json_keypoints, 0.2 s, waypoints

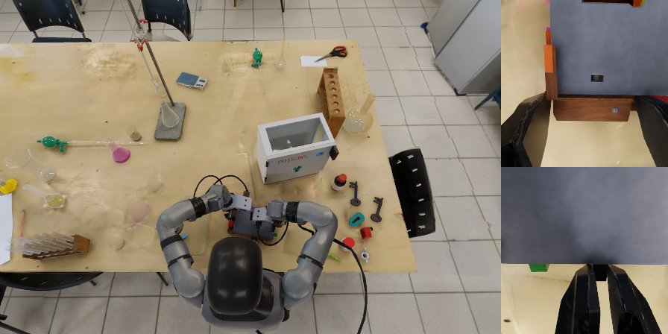R 238 -122 34, -1 -10 -99, 99 -16 1, 10. L 288 48 35, -5 -25 -97, -99 14 1, 62. Camera -12 -25 1024, 44 1 -90, 0 -100 -1
{"right": {"points": [239.4, -109.4, 153.8, 223.7, -119.3, 34.3, 253.1, -124.1, 34.6]}, "left": {"points": [294.0, 77.8, 151.3, 247.4, 54.2, 35.7, 328.8, 42.5, 34.5]}}

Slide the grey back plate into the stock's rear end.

{"right": {"points": [240.8, -99.9, 158.2, 232.5, -106.3, 38.2, 252.3, -109.1, 38.7]}, "left": {"points": [292.6, 89.5, 180.9, 247.7, 64.6, 65.0, 328.4, 52.0, 65.2]}}
